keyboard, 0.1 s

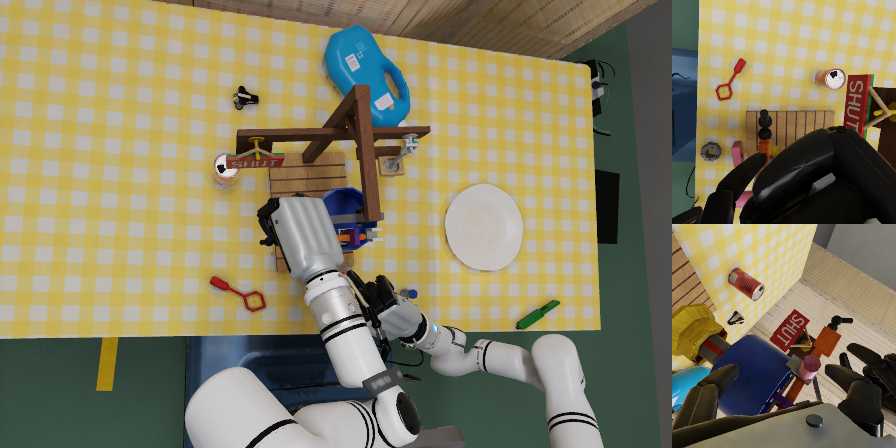R 208 765 -13, -63 35 69, -59 -80 -13, 74, tips -6 54 135, -6 145 142, -14 89 85, -32 88 81, -51 93 79. L 106 714 64, -11 99 11, -11 -12 99, 30, tips 13 70 134, 16 122 140, 20 86 84, 37 87 77, 56 94 73. Camera 1032, 25 96 10, 97 -25 0

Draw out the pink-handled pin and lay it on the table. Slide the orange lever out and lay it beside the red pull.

R> a2 r3 q1 j1 z7 L> d3 f1 s3 k1 j1
